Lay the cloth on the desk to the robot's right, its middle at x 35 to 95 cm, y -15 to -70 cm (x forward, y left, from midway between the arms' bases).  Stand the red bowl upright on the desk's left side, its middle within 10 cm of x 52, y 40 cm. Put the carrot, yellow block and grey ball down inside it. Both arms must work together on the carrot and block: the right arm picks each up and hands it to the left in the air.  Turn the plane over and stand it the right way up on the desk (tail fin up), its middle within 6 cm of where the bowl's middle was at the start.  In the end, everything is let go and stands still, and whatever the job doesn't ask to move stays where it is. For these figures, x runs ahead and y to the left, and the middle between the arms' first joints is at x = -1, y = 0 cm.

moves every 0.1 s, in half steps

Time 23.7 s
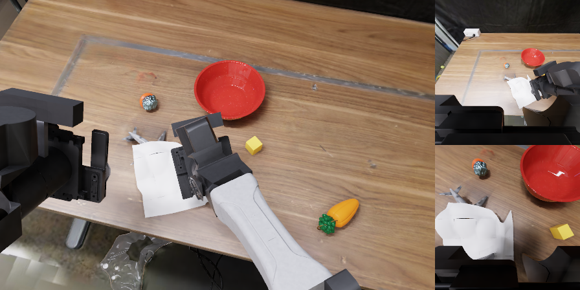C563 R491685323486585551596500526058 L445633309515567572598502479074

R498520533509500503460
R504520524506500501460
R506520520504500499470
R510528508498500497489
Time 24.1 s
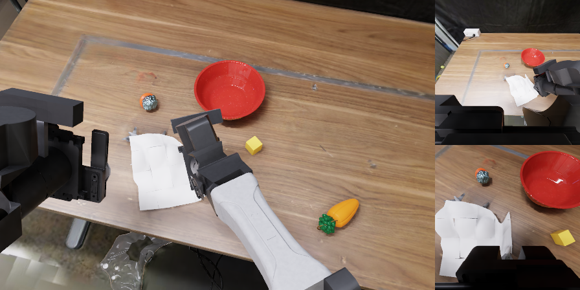C563 R490685326484583554596501526007 L445633309515567572598502479074

R510528508498500497493
R510526508498500497493
R509526506498500497493
R513480508501500497493
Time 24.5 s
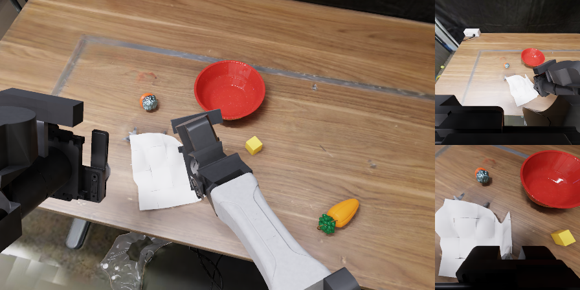C563 R490685326484583554596501526007 L445633309515567572598502479074

R517434508
R522390500504500499493
R523350499511500502493
R531336482517500503493
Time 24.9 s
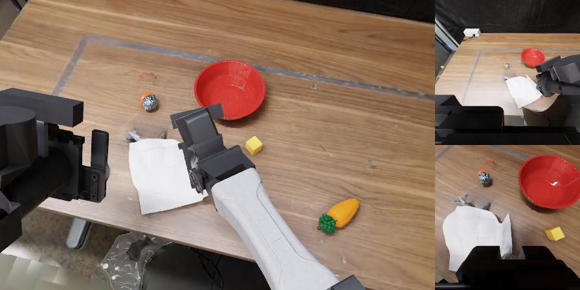C563 R491677323486585551596500526007 L445633309515567572598502479074

R528356491518500505493
R531354485520500506493
R531358482520500506493
R532354476519500504493
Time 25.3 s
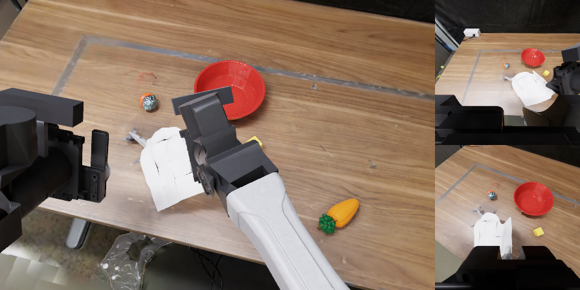C563 R493659321483580558596502526007 L445633309515567572598502479074

R531344475522498505493
R531334475523498506493
R530328476526498507493
R530326476529498507493
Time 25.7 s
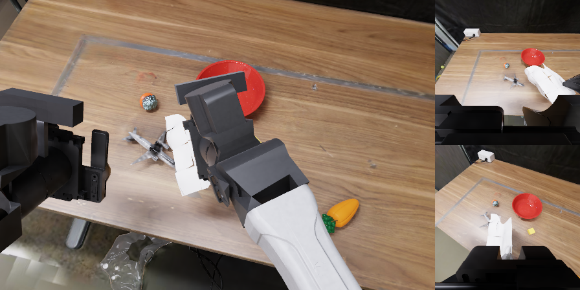C563 R495639316480574564596503527007 L445633309515567572598502479074

R531346475525498505493
R530366476521498503493
R521414488514498500493
R515456497509498499493
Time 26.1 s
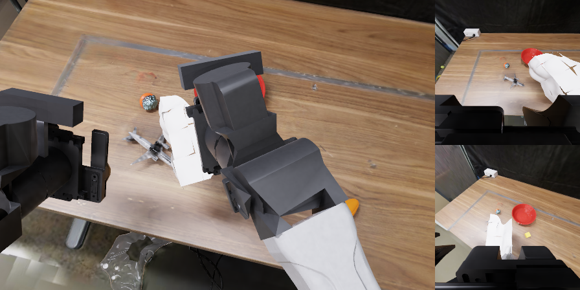C563 R496624314477569569596504527007 L445633309515567572598502479074

R511482502505498497493
R509486506506498498493
R507490510506500498493
R503496512
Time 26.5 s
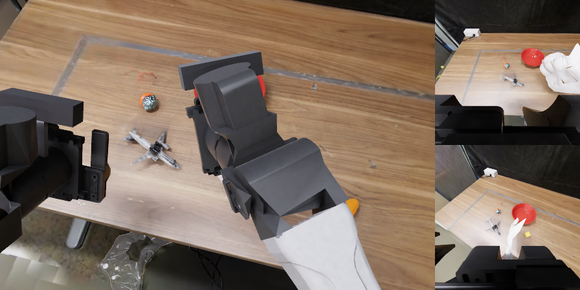C563 R496624314477569569596504527007 L445633309515567572598502479074

R502500513
R501504516503498498493
R502500518506500498493
R502494521506500498493
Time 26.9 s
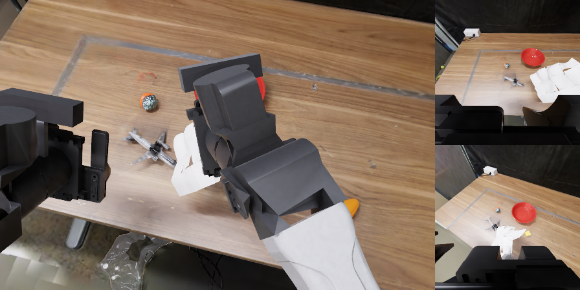C563 R496626313478570568596504527007 L445633309515567572598502479074

R500494519506500498493
R503494519506500498493
R503492519507500500493
R503490519507500500493
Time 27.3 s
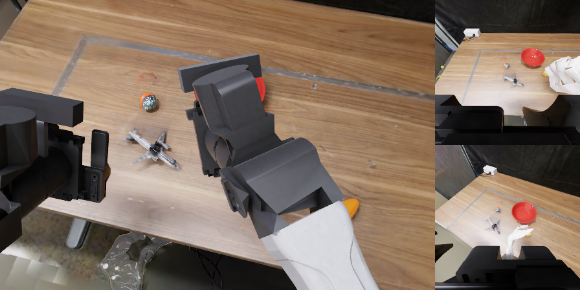C563 R496626314478570568596504527007 L445633309515567572598502479074

R503490519509500499493
R502490518509500499493
R502490518507500500493
R503490519507500500493
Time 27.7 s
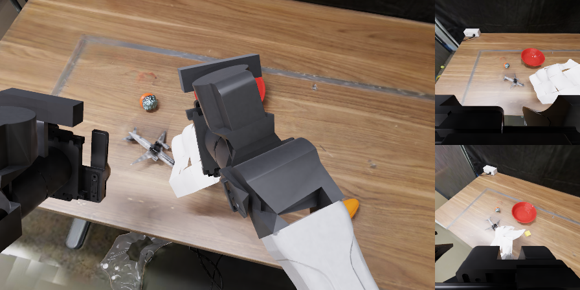C563 R496626314478570568596504527007 L445633309515567572598502479074

R503490519509500499493
R502490518509500499493
R502490518509500499493
R503490519507500500493
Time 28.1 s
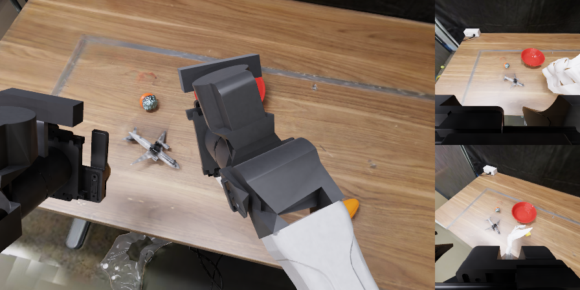C563 R496626314478570568596504527007 L445633309515567572598502479074

R503490519507500500493
R503490519507500500493
R502490518509500499493
R502490518509500499493
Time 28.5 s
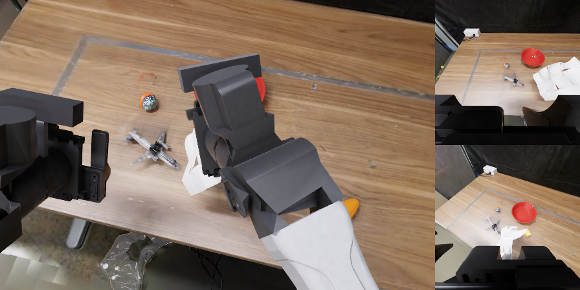C563 R496626314478570568596504527007 L445633309515567572598502479074

R501490516507498500493
R502490518507500500493
R502490518507500500493
R499490517507498500493
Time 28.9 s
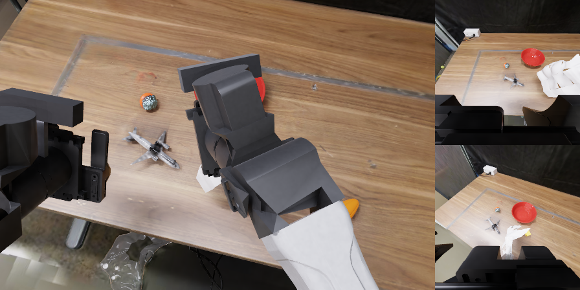C563 R496626314478570568596504527007 L445633309515567572598502479074

R499490517507498500493
R499490517507498500493
R498490516509498499493
R499490517509498499493
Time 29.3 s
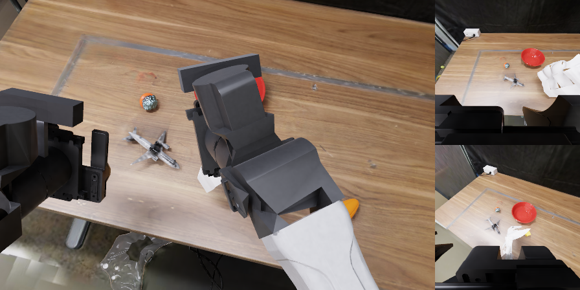C563 R496626314478570568596504527007 L445633309515567572598502479074

R498490516507498500493
R500492514507500500493
R500492514507500500493
R499492513507500500493
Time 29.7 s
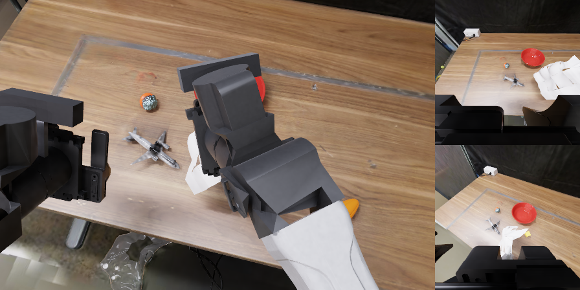C563 R496626314478570568596504528007 L445633309515567572598502479074

R499492513507500500493
R499492513
R502492513
R502492513
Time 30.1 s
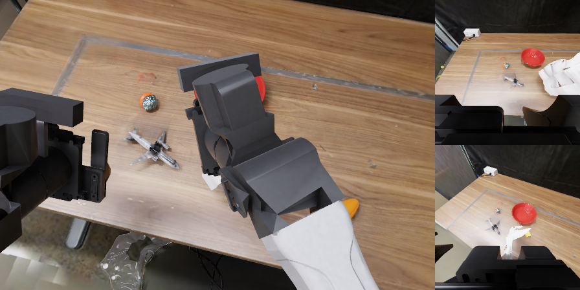C563 R496626314478570568596504528007 L445633309515567572598502479074

R502492513
R500492512
R500492512
R500492512
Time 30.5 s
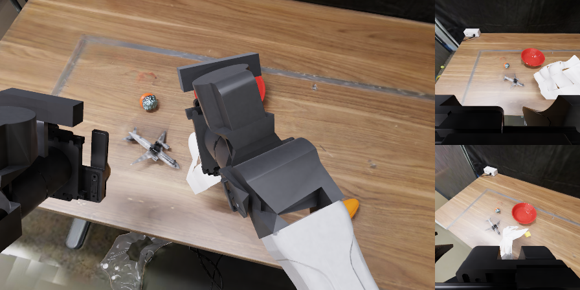C563 R496626314478570568596504528007 L445633309515567572598502479074

R502492513
R529480515509502499493
R555468514512502500493
R577460512514504500493
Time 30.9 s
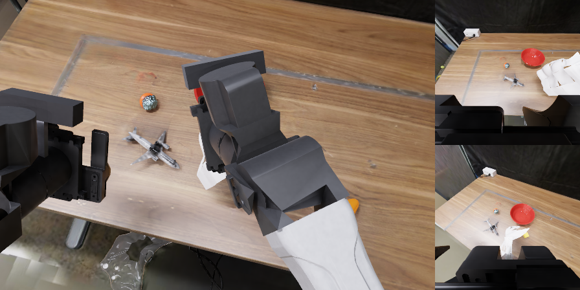C563 R500626316479569569596502527007 L445633309515567572598502479074

R593464499509504499493
R594462486504504499493
R588462478503502501493
R566472473
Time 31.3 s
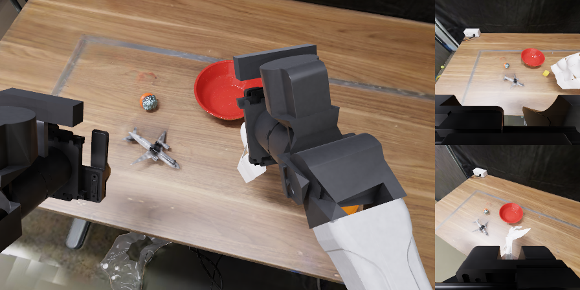C563 R515625317484569570598501521007 L445633309515567572598502479074

R570482471497500499493
R576484474497500499493
R589484475496502498493
R598476474497504499493
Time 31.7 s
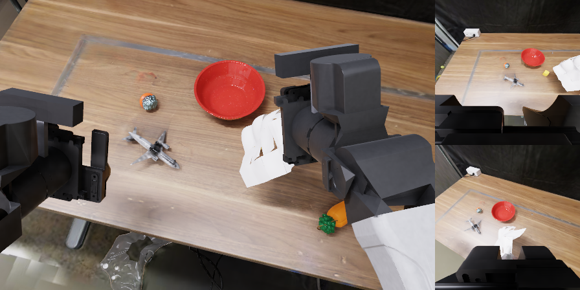C563 R525625317485570570598502519007 L445633309515567572598502479074

R595466473502504499493
R587458472
R558460471504498499493
R557474474499498498493
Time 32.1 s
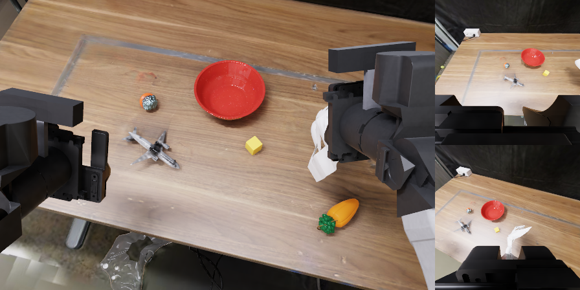C563 R541624317489571570599501514007 L445633309515567572598502479074

R561484479497500499493
R573492480494500499493
R565492486
R566498488494502499493
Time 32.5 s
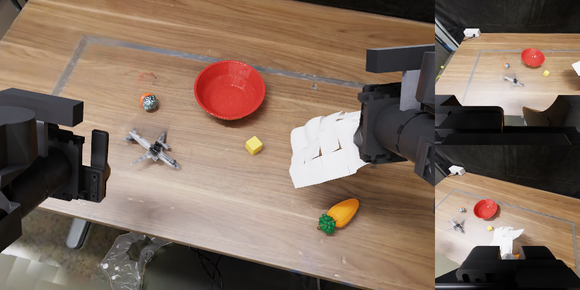C563 R551624316492572569599501511007 L445633309515567572598502479074

R566506490493500500493
R577514493491502501493
R564514491491502501493
R564514489491502501493
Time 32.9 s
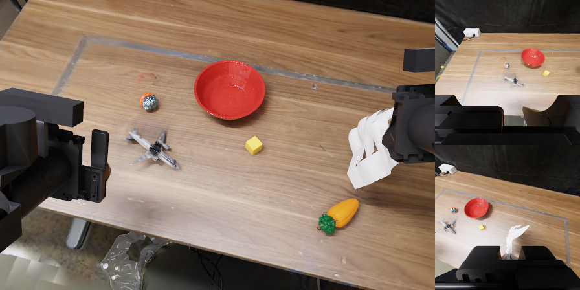C563 R564626316495574567600501506007 L445633309515567572598502479074

R562512488493500500493
R574512489493500500493
R558510490
R563512494497500499493
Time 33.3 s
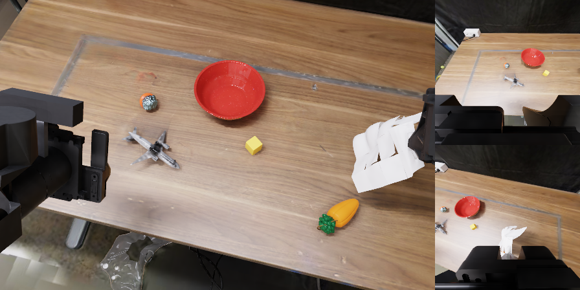C563 R576629316497575566600501504007 L445633309515567572598502479074

R561514498499500498493
R573514505503500498493
R564510506
R565516505503502498493
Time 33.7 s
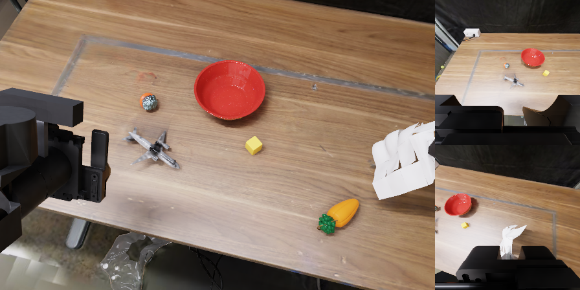C563 R584633315498577564600502501007 L445633309515567572598502479074

R565522505503502498493
R570532504502502496493
R563530504
R561544498499502498493
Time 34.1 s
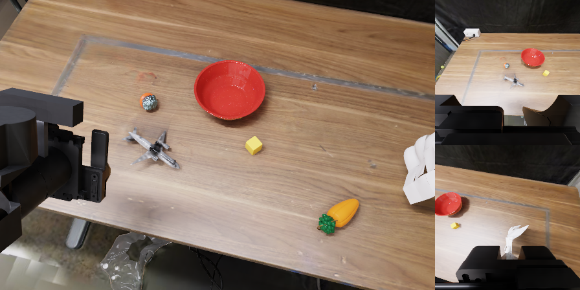C563 R594636315501577564600500498007 L445633309515567572598502479074

R559556495496502501493
R563568490494504502493
R555560493
R557558491497504499493
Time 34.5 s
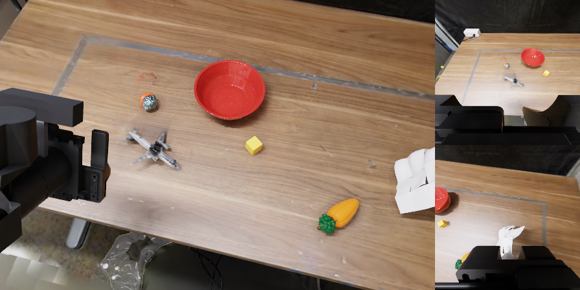C563 R604645312502579561600501494007 L445633309515567572598502479074

R560554494499502498493
R568558494501504497493
R554548495
R553554494499504498493
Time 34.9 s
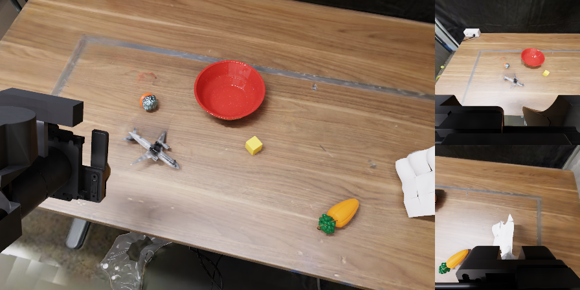C563 R613652310505580560600501491007 L445633309515567572598502479074

R553556494499502498493
R560562494499504498493
R568574487496506498493 L512504521502494496471
R571578484493508497493 L525506541502488492471
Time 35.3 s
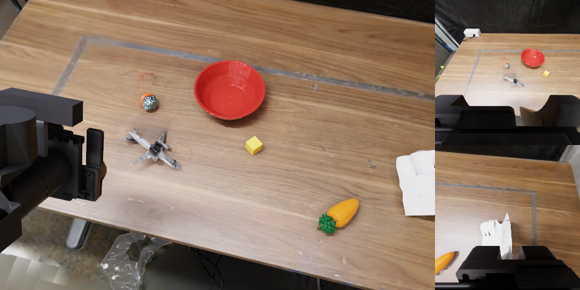C563 R621661309507581558599500488007 L446633310515567573598501479050

R567576485495508496493 L532508560504484488484
R563574487495508496493 L544520574502480484506
R563572487496508493493 L547524579501476483500
R561570486496508493493 L549524578500474481500
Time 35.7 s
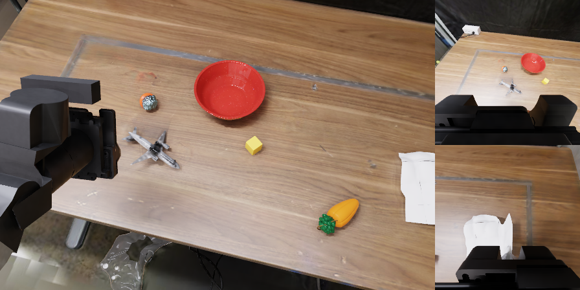C563 R629672307509582556599501484007 L452637319514567573599494486045

R558562490497508492493 L552526579500472481500
R558554493499508491493 L551528577498472479500
R555544497499508491493 L547528572498472479500
R532530498499506496540 L548532574497472481500
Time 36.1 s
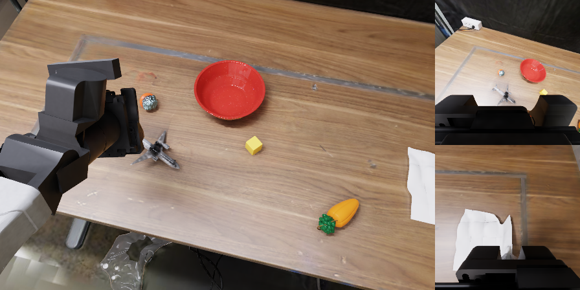C563 R635680306511583555598500481009 L460642329512568573599484498045

R511518498499502498540 L550534572497472481500
R498502501500502500537 L551532570498474482500
R499500503502502499516 L552536569497472481500
R502500499 L551538570495472482500
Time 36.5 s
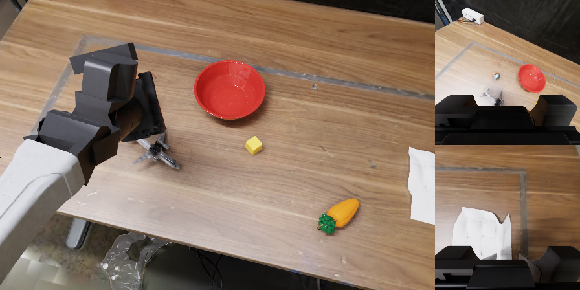C563 R635681306511583554598500480050 L468646340510568572597476509045

R503500498 L548534566495474482500
R505480497 L550538568495474482500
R508458497 L550540568495472482500
R509442496 L551542567493472483500
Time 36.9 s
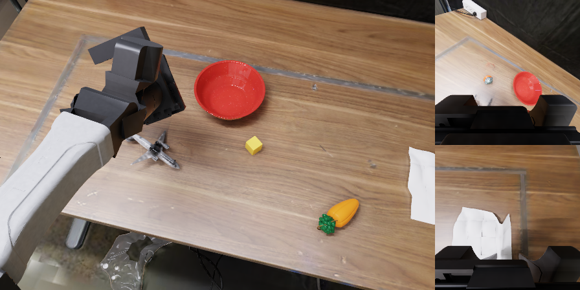C563 R635680306511583554598500480050 L475650351509568573592466520045

R508420495 L548550562493474486500
R504418488 L540554550491478487500
R498424479 L530558538489480491500
R495436474495502503500 L523556528488484493500
